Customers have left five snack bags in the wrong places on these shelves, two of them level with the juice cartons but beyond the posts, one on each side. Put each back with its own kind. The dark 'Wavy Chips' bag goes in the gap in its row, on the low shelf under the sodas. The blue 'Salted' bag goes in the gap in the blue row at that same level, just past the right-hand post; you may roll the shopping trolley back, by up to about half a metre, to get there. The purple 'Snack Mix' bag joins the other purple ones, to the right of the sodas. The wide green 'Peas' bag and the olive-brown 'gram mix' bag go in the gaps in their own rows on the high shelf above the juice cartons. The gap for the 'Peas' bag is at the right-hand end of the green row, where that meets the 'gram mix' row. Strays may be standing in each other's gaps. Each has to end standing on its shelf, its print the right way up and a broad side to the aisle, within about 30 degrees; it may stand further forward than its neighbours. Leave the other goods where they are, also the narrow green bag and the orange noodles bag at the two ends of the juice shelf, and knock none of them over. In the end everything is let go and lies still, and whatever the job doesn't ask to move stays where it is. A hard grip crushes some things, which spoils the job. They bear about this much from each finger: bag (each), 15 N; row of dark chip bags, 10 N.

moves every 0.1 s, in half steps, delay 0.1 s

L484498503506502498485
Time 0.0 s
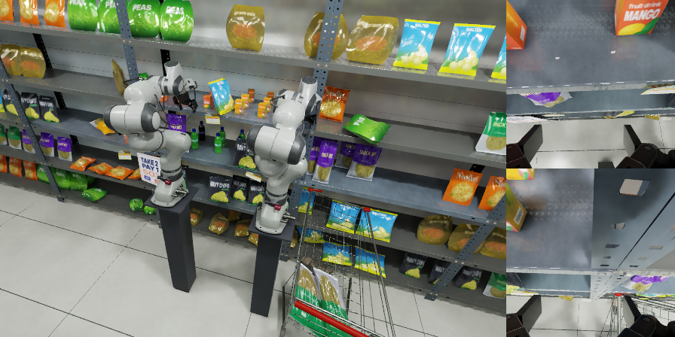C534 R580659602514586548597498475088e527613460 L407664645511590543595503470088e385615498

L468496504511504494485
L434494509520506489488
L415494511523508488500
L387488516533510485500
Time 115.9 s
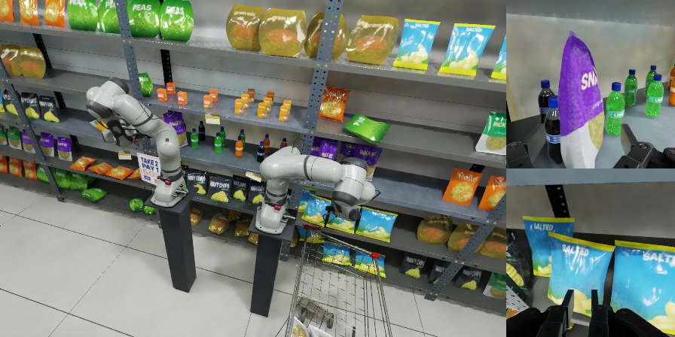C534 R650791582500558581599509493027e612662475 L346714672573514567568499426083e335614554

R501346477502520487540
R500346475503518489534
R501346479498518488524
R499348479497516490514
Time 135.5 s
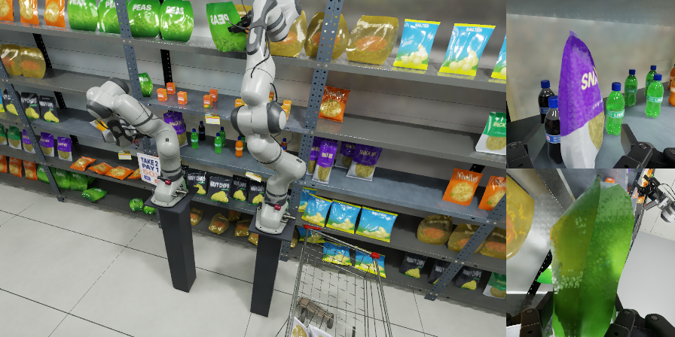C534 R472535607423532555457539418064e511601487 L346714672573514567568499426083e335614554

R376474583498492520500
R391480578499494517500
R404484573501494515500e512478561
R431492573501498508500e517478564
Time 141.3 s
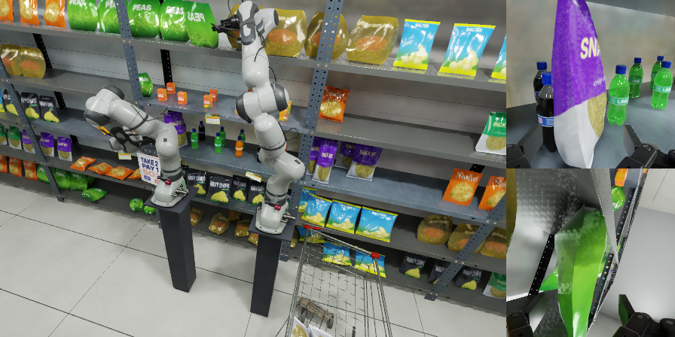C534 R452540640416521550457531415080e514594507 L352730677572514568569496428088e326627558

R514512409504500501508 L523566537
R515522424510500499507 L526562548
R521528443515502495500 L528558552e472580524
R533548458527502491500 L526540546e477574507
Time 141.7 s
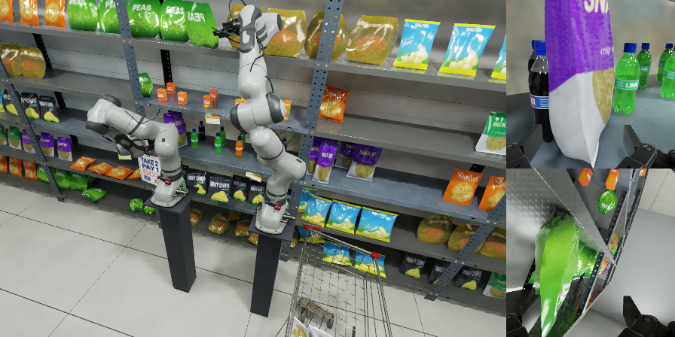C534 R455543625417521551458536417089e510600491 L357743685572514568569496428088e320641562

R541560457540504487500e493548414 L525524538
R545578456549504484500e496560403 L519506527
R542584455555504482500 L516500522
R534584464557502481500 L513500521e494524496
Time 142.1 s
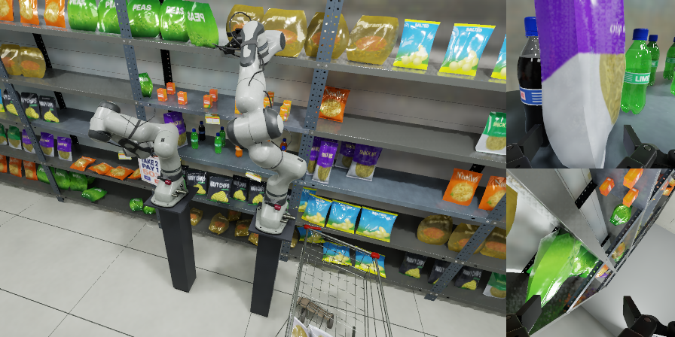C534 R463556617420514558462563433089e508609476 L362748691572514568570496428088e317651564

R528580470557502481500 L514502517e492532488
R518574477556500479500 L511500503
R513570481556498478500 L508498487
R504568488554498478500e506536467 L508494479
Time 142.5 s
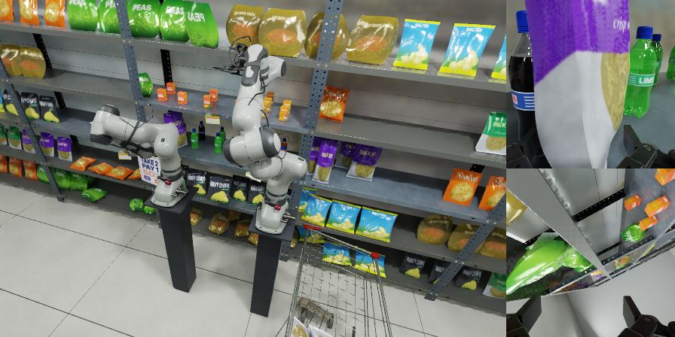C534 R467573611422503562475590465089e506621463 L365749693571514569570496429088e316655564

R502566493554498478500e505528475 L510496478e497510465
R497564499556498478500 L512498479e496516463
R494562502555496476500 L508498480
R489560512555496474500 L508498480
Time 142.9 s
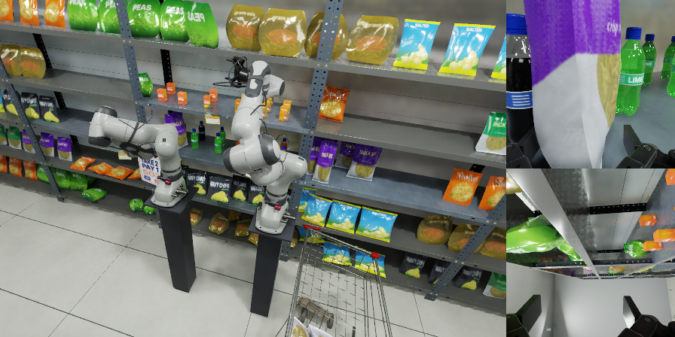C534 R466587611420493560494600503089e505627459 L367748689571514569570496429088e316656559

R489556518554496472500 L510498484
R489554525556496471500 L503498489e499508477
R490554528556496471500 L491496492e500512475
R497552537555496469500e474468549 L471486482
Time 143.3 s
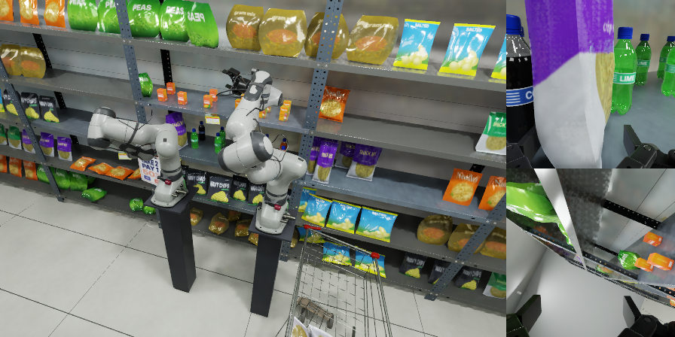C534 R464600615416489554515589542089e499626464 L368748687571514569570496428088e316656555

R501552542555498467500e474464557 L463480470
R514546548554498466500 L459460459
R521546552553498464500 L460450454
R539544555551498462500 L465434457e522448444
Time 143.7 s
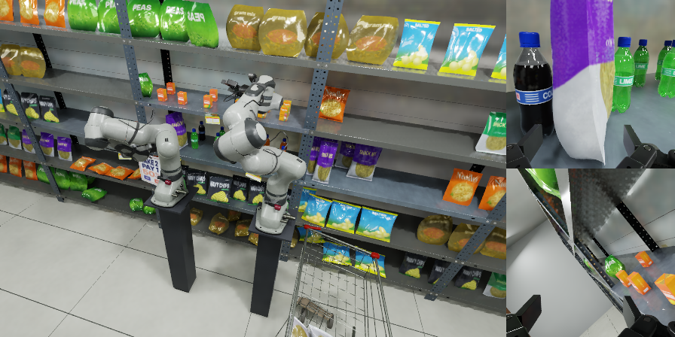C534 R464611624413491548534559573089e493620476 L360743681571514569570496429088e317651549

R552542557549498463500 L469428462e526448443
R564536548540500468500 L480422477504500499500
R564530542533502472500 L487422492506500498500
R556520530527502479500e504476551 L496432506506500498500
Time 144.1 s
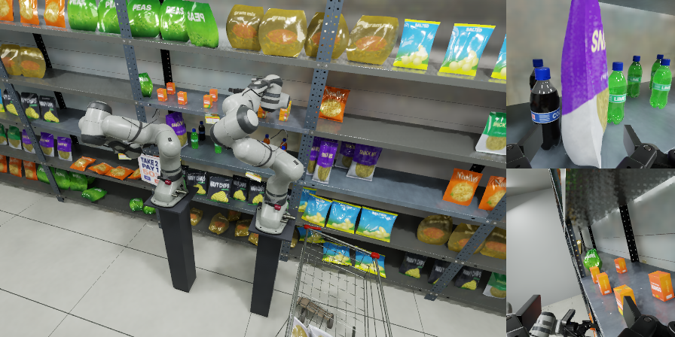C534 R476620635411499546545523586089e488614494 L354729674571512569570497429088e322642539

R550516524520502483500e509476541 L496442508506500498500
R539510517513502487500 L497456503
R531506511510500491500 L496462501503498497500
R521504508508500493500 L500478500e504500486
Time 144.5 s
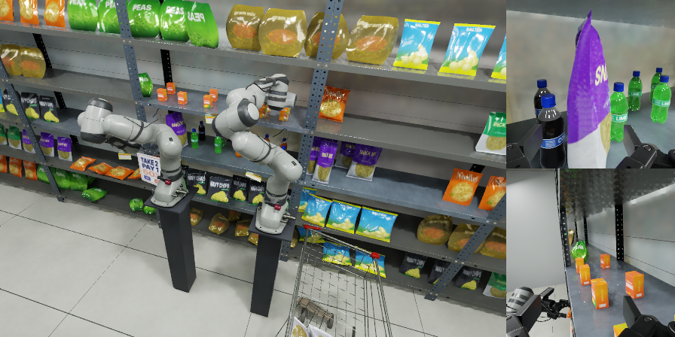C534 R485624640412504548548507587089e488611503 L353718676571509570570499429088e324638537

R522504510509500495500 L502490499e501506489
R514502504506500498500
hold
hold
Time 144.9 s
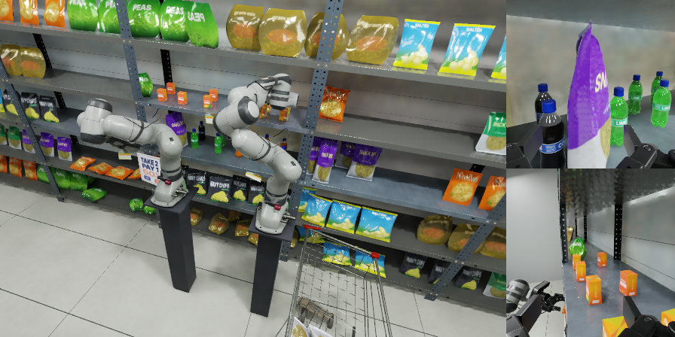C534 R488625641412505548548502588089e488610506 L353716676571508570570499429088e324638535

hold
hold
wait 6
L509504510504506499500
L519508521505510496500
